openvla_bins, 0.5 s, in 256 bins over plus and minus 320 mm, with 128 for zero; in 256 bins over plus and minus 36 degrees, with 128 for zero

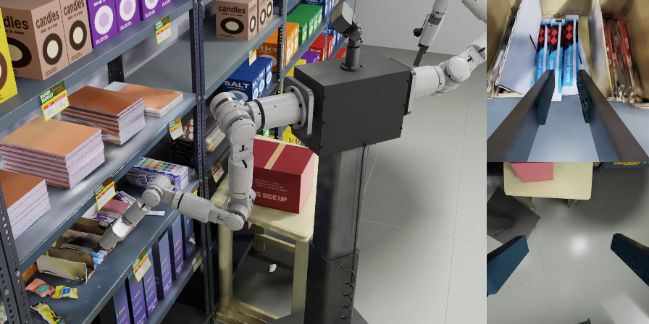R 668 -400 2287, -13 71 69, 45 -58 68, 94. L -492 287 2063, -64 55 53, 27 -48 83, 24. Base. Head 54 46. Camera 1348, 0 -86 -50

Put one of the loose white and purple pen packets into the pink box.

128 128 128 128 128 128 255 135 124 122 128 120 125 97 128 128 128 128 128
